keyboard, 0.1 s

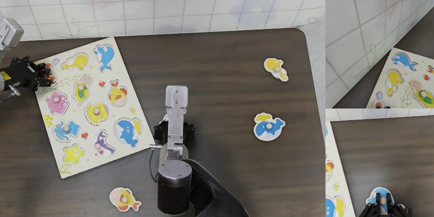R 26 957 296, 3 71 71, 100 0 -4, 11. L -283 950 421, 51 70 50, 71 -1 -71, 11. Camera 978, 0 95 32, 100 0 0

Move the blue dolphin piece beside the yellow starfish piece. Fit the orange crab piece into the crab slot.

R> x11 L> x11
